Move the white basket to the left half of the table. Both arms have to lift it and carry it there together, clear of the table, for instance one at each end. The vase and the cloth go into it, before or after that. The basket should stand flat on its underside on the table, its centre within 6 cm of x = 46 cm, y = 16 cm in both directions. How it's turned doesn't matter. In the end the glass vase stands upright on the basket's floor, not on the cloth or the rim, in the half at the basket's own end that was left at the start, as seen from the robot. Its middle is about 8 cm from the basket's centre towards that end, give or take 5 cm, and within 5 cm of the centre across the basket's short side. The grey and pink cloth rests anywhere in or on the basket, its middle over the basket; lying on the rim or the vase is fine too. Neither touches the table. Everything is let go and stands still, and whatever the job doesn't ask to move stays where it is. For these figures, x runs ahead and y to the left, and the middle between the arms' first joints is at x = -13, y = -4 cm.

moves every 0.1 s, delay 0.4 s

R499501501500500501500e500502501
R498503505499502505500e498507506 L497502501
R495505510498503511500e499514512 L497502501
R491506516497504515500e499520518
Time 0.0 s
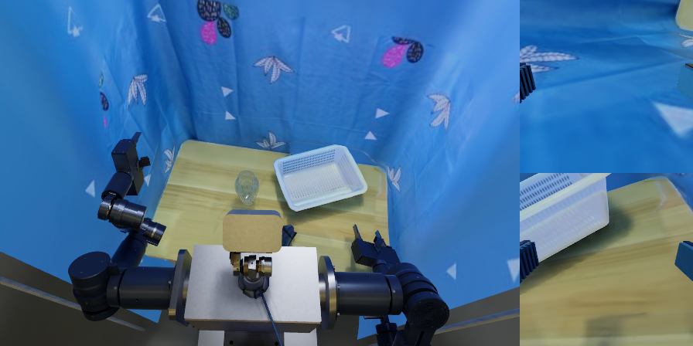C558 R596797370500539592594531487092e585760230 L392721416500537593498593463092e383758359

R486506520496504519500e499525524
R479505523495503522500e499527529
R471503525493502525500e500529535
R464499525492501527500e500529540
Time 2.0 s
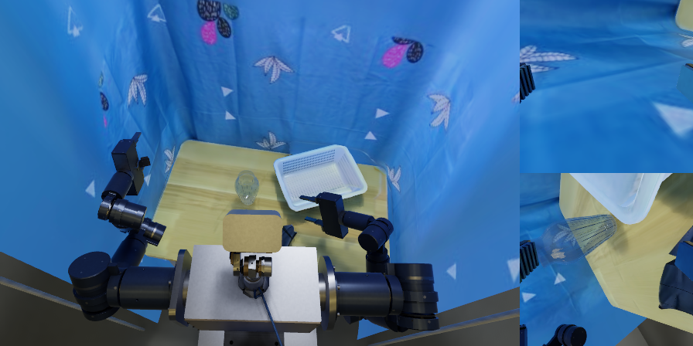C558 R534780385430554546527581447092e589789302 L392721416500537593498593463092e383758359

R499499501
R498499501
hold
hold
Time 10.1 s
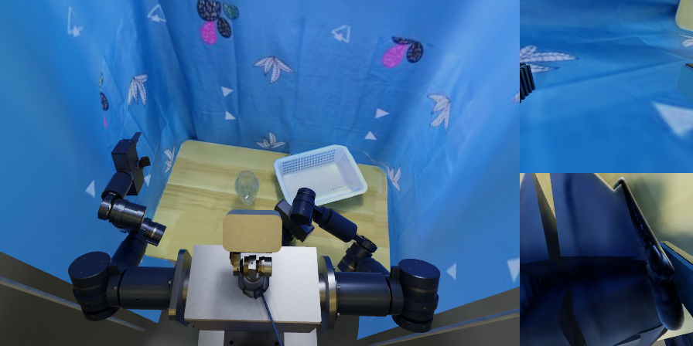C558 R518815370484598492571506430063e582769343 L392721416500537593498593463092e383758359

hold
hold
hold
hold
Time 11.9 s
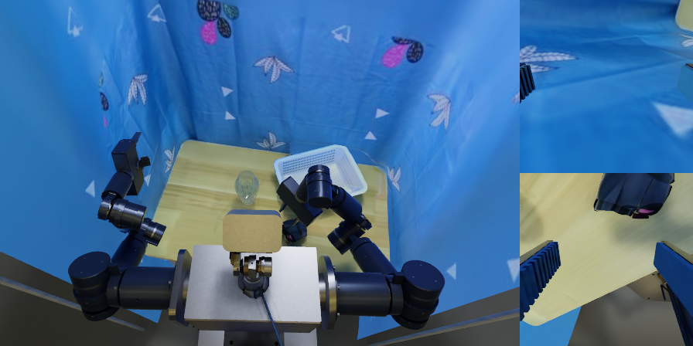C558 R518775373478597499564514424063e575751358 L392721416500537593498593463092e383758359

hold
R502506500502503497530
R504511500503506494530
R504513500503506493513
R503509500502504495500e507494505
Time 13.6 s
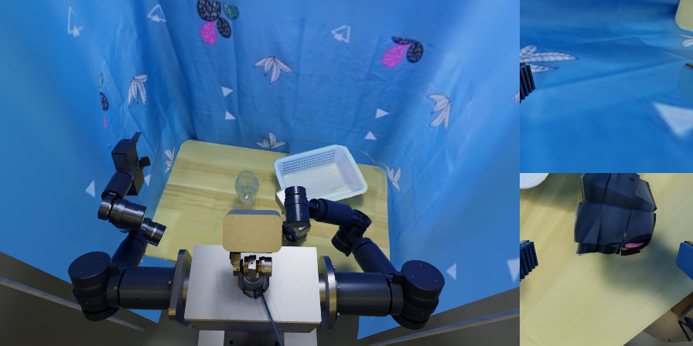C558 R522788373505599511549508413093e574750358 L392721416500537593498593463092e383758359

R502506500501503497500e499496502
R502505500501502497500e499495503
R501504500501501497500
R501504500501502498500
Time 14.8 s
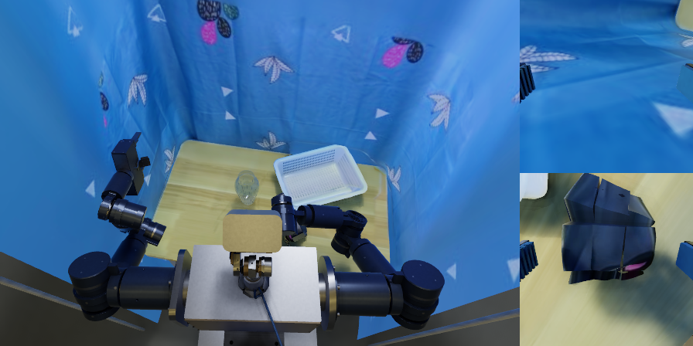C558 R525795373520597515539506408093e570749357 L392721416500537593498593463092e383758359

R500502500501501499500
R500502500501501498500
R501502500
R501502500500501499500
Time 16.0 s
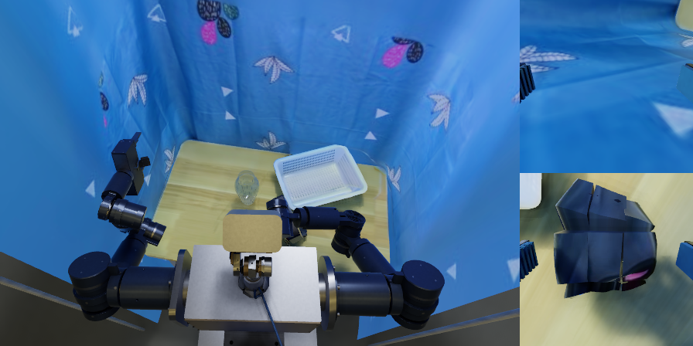C558 R526798373526595516535506407093e569749357 L392721416500537593498593463092e383758359

R503512502
R504514502
R503513502
R503513502
R502508501
R502508501
R503511502
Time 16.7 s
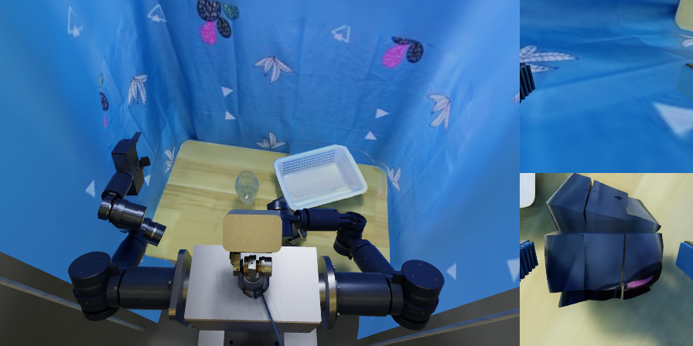C558 R527803373526595517535507407093e571751356 L392721416500537593498593463092e383758359

R504512502
R503511502
R502509502
R502508501
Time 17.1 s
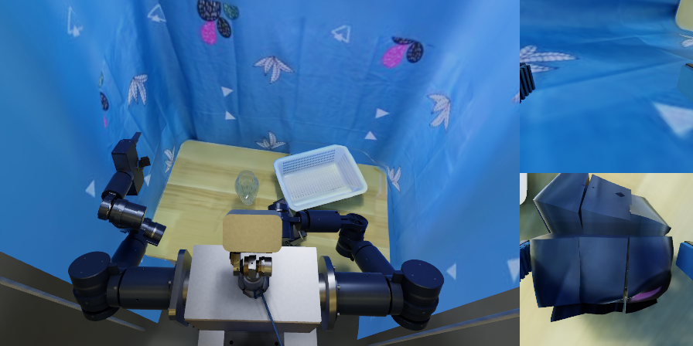C558 R527807374526595517535507407093e572753356 L392721416500537593498593463092e383758359

R502507501
R502506501
R502506501
R502506501e499506496
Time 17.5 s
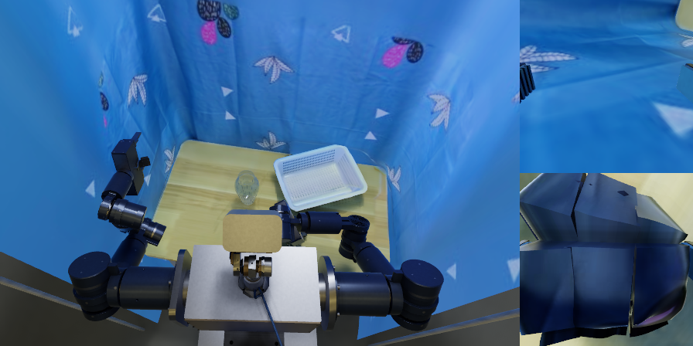C558 R529811375526595517535507407093e574754355 L392721416500537593498593463092e383758359

R502505501e499506495
R501505500
R501504500
R501504501
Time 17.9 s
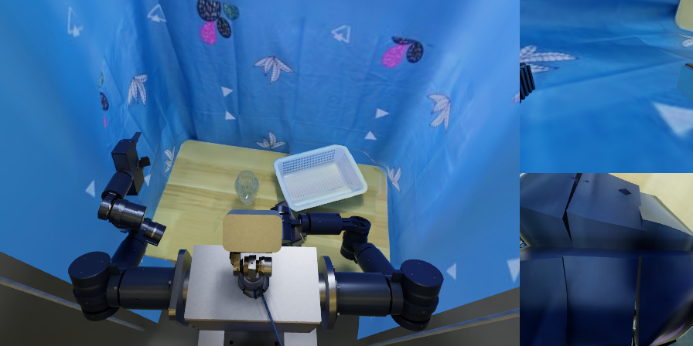C558 R529814375526595517535507407093e575755354 L392721416500537593498593463092e383758359

R501504501
R501503500
R501503500
R500503501
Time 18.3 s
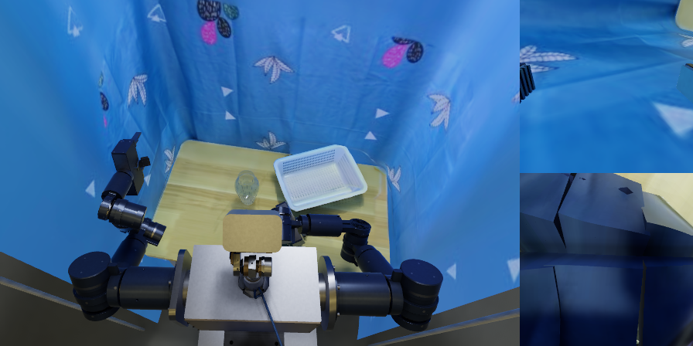C558 R530816375526595516535506407093e576757353 L392721416500537593498593463092e383758359

R500502501
R501502500
R501503500
R501503501
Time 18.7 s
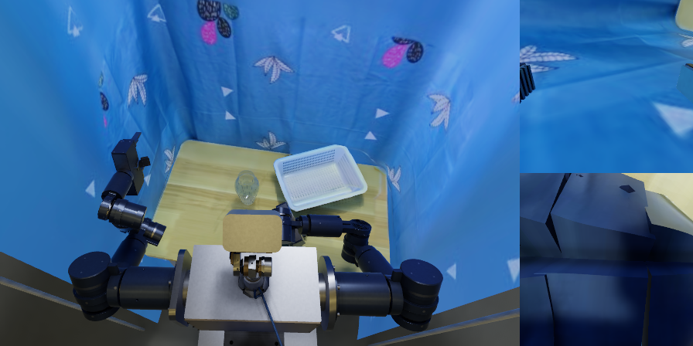C558 R530817376526595516535506407093e576758353 L392721416500537593498593463092e383758359

R500502501
R500502500
R501502500
R501502501
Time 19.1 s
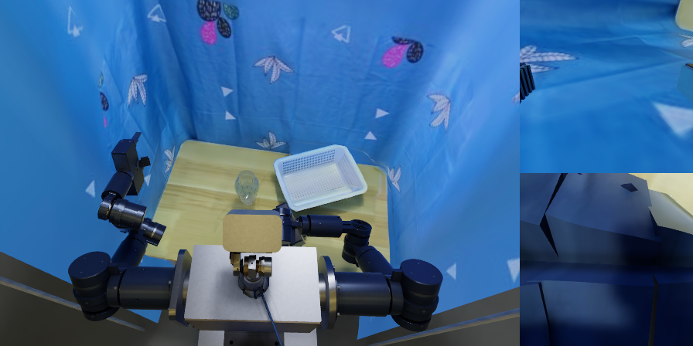C558 R530818376526595516535506407093e577758353 L392721416500537593498593463092e383758359

R501503500e498504496
Re497504496
R500500500500500499460
R500500500500500499460
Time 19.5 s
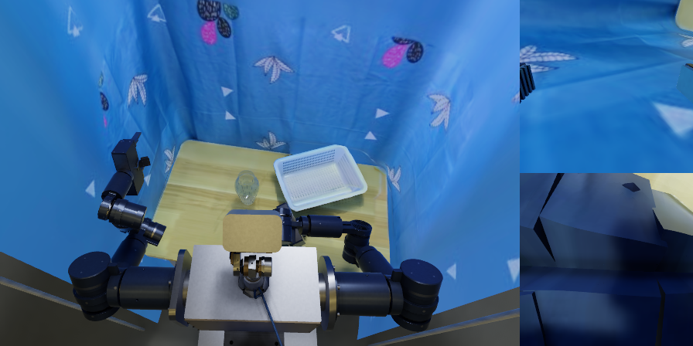C558 R531819376526595516535506407093e577758352 L392721416500537593498593463092e383758359

R500500500500500500460
R500500500500500500460
R500500500500500500460
R500500500500500500460
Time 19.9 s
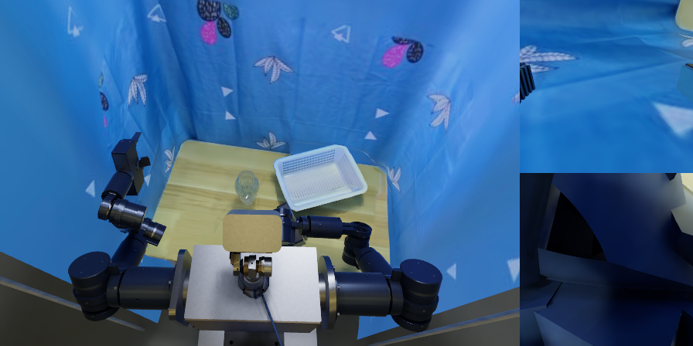C558 R532820376527595516535506406068e577759352 L392721416500537593498593463092e383758359

R500500500500500500460
hold
R500500500500500500460
R500500500500500500460
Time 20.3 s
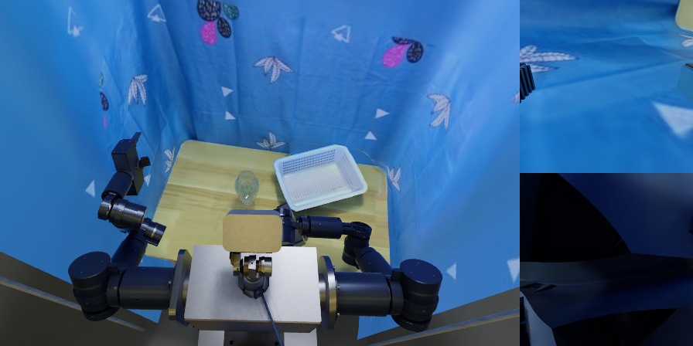C558 R532820376527595516535506406057e577759352 L392721416500537593498593463092e383758359

R500500500500500500460
hold
hold
hold
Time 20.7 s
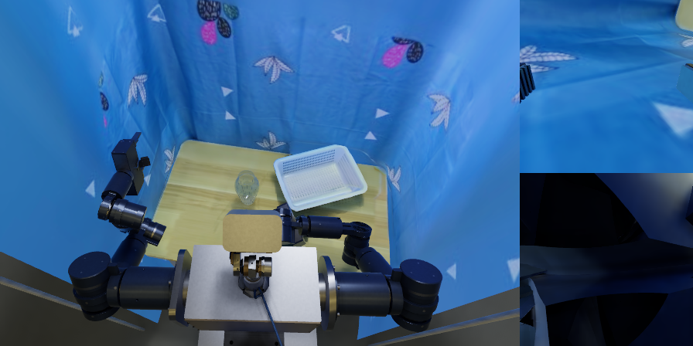C558 R532820376527595516535506406052e577759352 L392721416500537593498593463092e383758359

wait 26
R498494499
R497489498
R496487498
R496487498
R496487498
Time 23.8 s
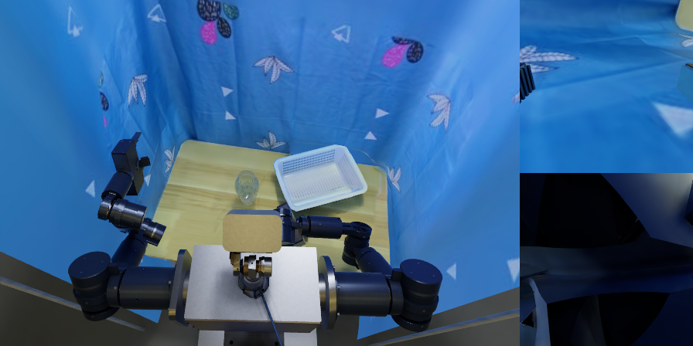C558 R532820376527595516535506406051e577759352 L392721416500537593498593463092e383758359

R496487497
R496487497
R497490498
R499495500
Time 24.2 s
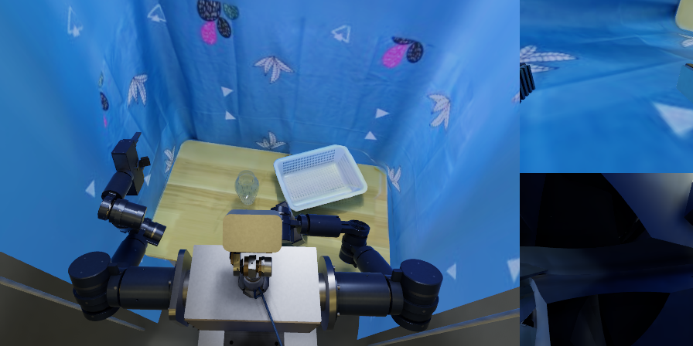C558 R530815375527595516535506407051e575758352 L392721416500537593498593463092e383758359

hold
hold
hold
R489478500502500505490e495493503
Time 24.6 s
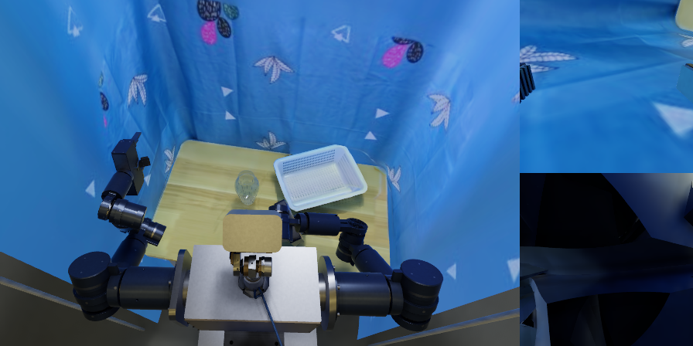C558 R529810374527595516535506407051e573756353 L392721416500537593498593463092e383758359

R468429499507501516490e485479510
R461397496510501523490e477468513
R475418494508500518490e481474509
R491466497504499507490e492489503
R498494499
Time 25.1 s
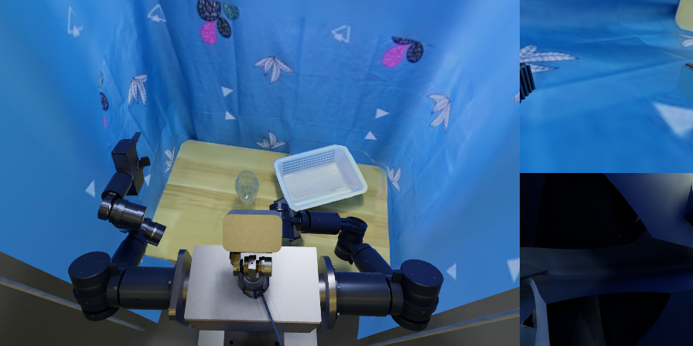C558 R524801375520596519533512406051e571754354 L392721416500537593498593463092e383758359

hold
hold
hold
R500501506499504502490e502501500
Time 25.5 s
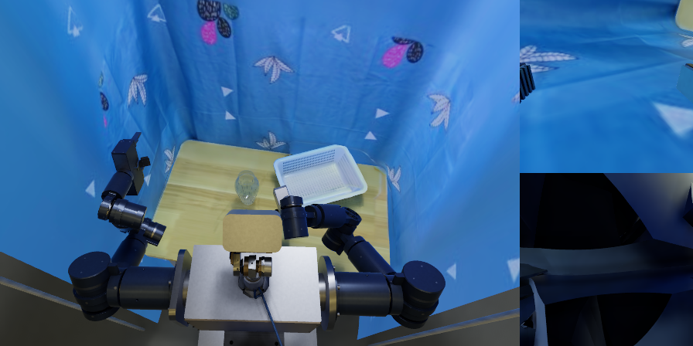C558 R515774373501596529530527408051e565745358 L392721416500537593498593463092e383758359

R498503520497513508490e508505501
R499505540496525515490e514510500
R507509561495535519490e519514500
R522517578495542519490e524516499
R543526588496546518490e526518497
R565536587497547515490e528520494
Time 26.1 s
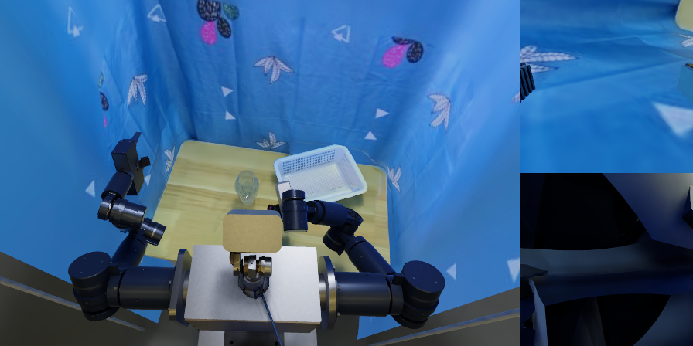C558 R515775380496596526514527405051e567747358 L392721416500537593498593463092e383758359

R582545576498546511490e527519493
R590550559498541506490e525517492
R584549540498533503490e520514493
R567540524498524501490e515511494
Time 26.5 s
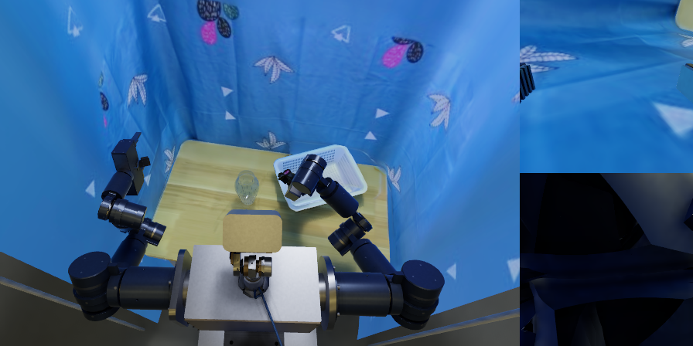C558 R529784414486595527446516417051e577754356 L392721416500537593498593463092e383758359

R542525510499514500490e509506496
R515508503500505500490e504503498
R502501501
hold
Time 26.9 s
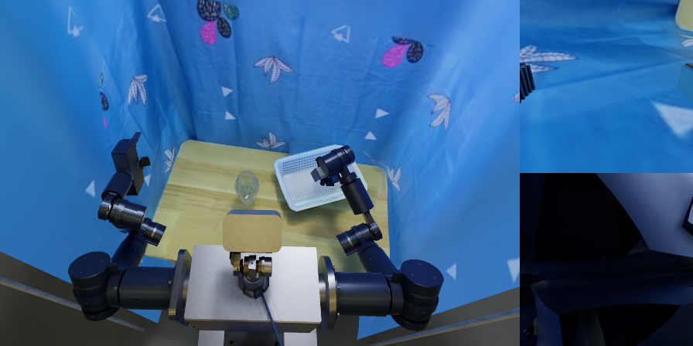C558 R566804437494595531409508460051e587760353 L392721416500537593498593463092e383758359

hold
hold
hold
hold
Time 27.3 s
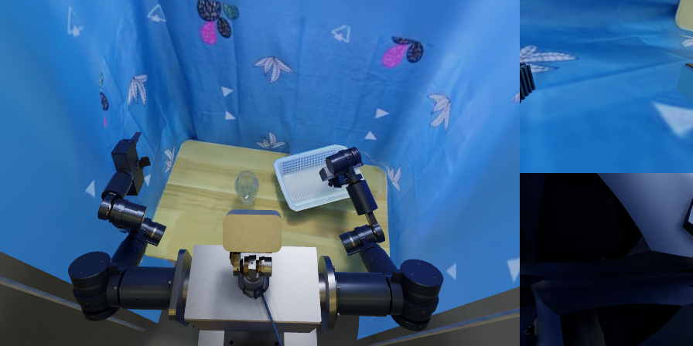C558 R574808438497595530406508468051e589762352 L392721416500537593498593463092e383758359

hold
R500506500
R500512500
R500514499
R500514499
R500509500
R500503500500500500539
R500500500500500500539
R500500500500500500527
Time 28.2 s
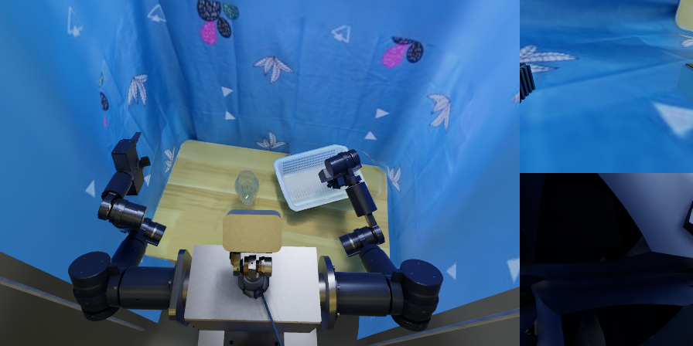C558 R573813438497595531405507468051e589763351 L392721416500537593498593463092e383758359

R500500500500500500505
hold
hold
hold
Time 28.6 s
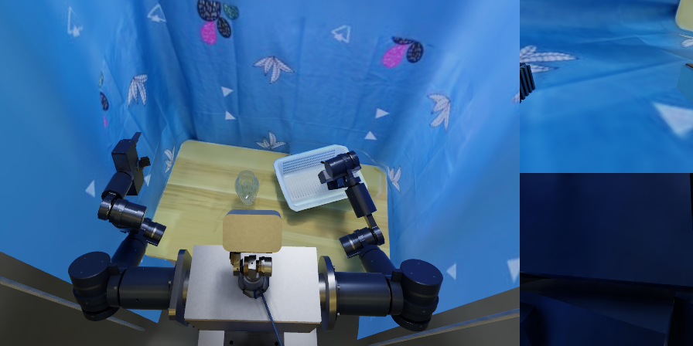C558 R573814438497595531405507468086e589764351 L392721416500537593498593463092e383758359

R500494499
R500488498
R500487499
R500487499
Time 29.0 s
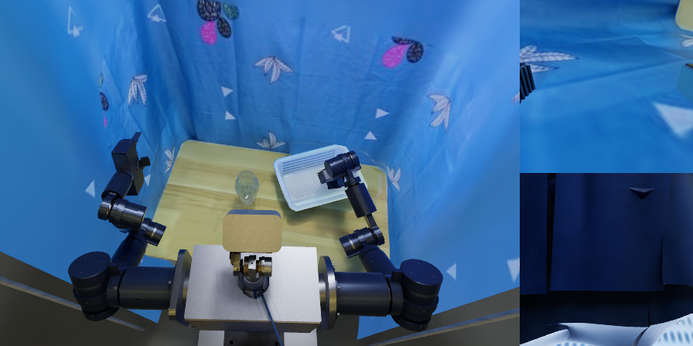C558 R573814438497595531405507468089e589764351 L392721416500537593498593463092e383758359

R500486499
R501486499
R501486499
R500486499
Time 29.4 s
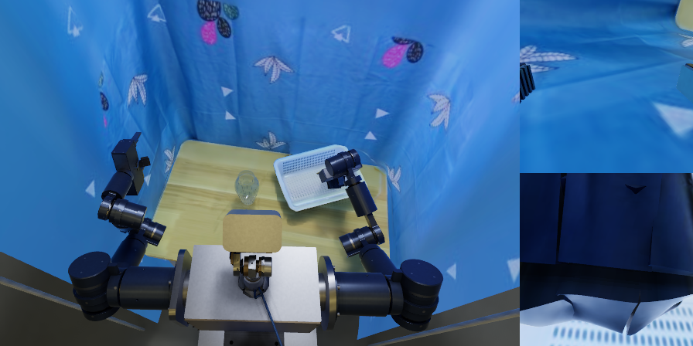C558 R574810438497595531406508468089e589763351 L392721416500537593498593463092e383758359

R500492499
hold
hold
hold
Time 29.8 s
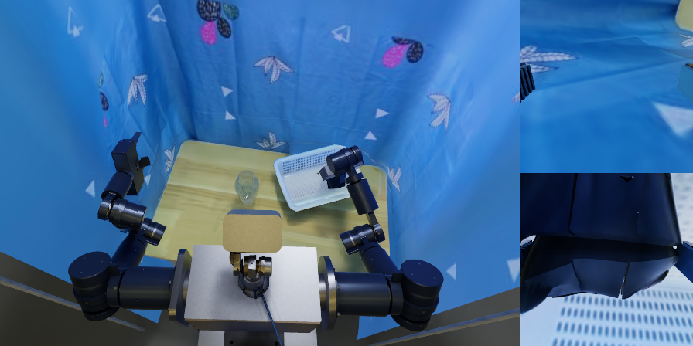C558 R574804437497595531406508468089e589761353 L392721416500537593498593463092e383758359

hold
hold
hold
hold
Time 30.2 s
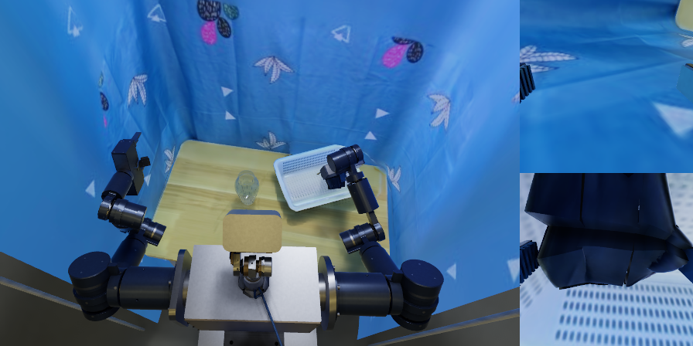C558 R574803437497595531406508468089e589761353 L392721416500537593498593463092e383758359

hold
R499490498e500497502
R499471493e499492507
R499468493e499491507
R500485497e499495504
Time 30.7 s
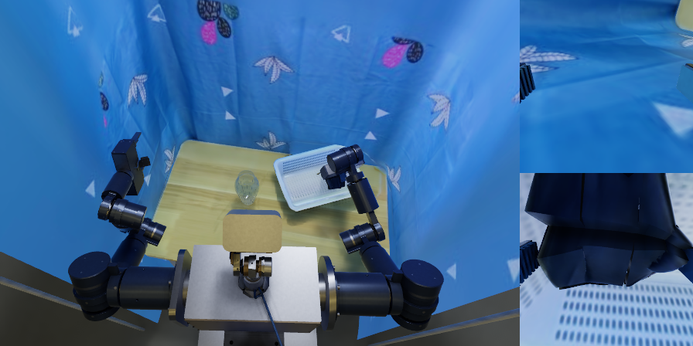C558 R574803437497595531406508468089e589760354 L392721416500537593498593463092e383758359

R500497500
hold
hold
hold
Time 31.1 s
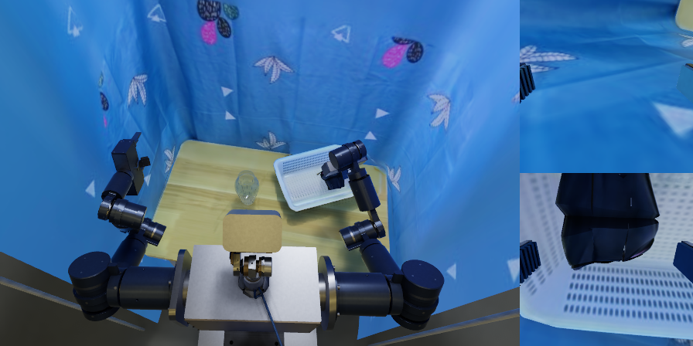C558 R573793435497595531405508468089e589758355 L392721416500537593498593463092e383758359

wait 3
R490498502502497501500e500502498
R462491508509489505500e498505495
R427481509516481510500e496510491
R396472497519474515500e495513488
R376465476520468518500e494514486
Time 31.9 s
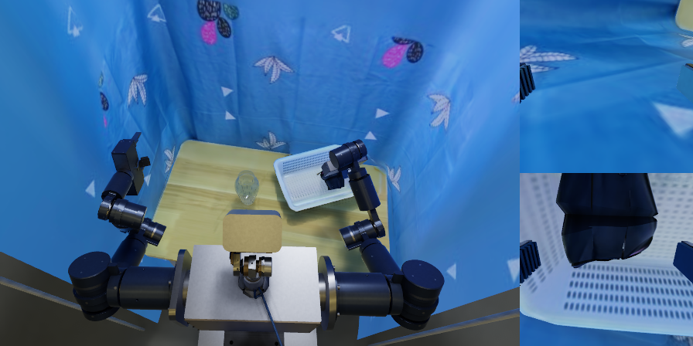C558 R573793435497595531406507468089e589758355 L392721416500537593498593463092e383758359

R373461452517467520500e493514485
R385461435513470520500e493512486
R413466436509476517500e495510488
R450479456504485511500e497506493
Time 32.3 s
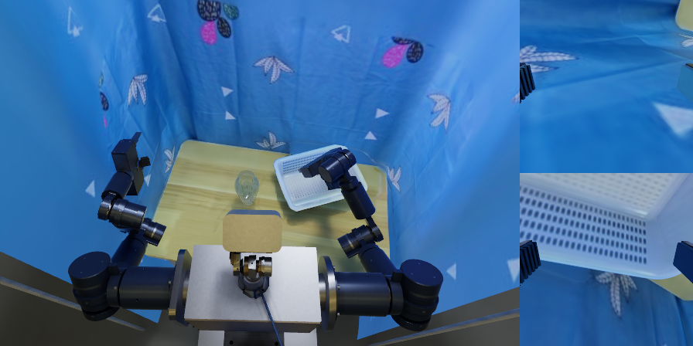C558 R536782436468582548420504440089e587762352 L392721416500537593498593463092e383758359

R483493483501495504500e499502497
R497499497
hold
hold
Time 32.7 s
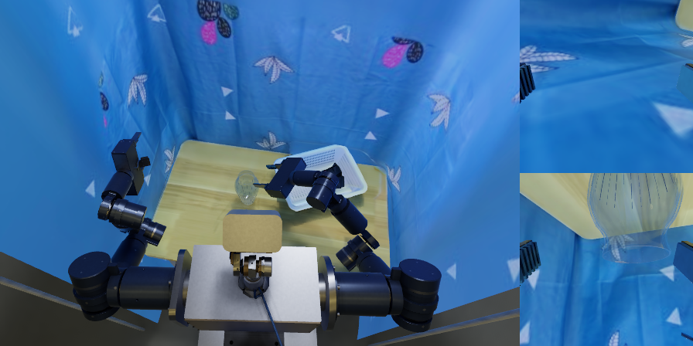C558 R491767412430559540450500413089e584767347 L392721416500537593498593463092e383758359

hold
R496503502
R492507505
R490508505
R490507505
R493505503
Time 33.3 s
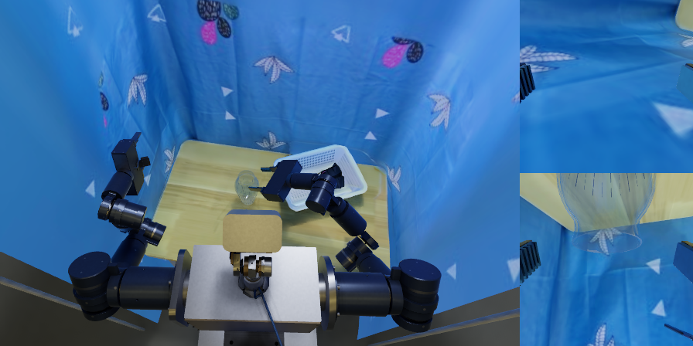C558 R488766410428558538453499412089e584767346 L392721416500537593498593463092e383758359

R493505503
R491507504
R490508505
R490508505
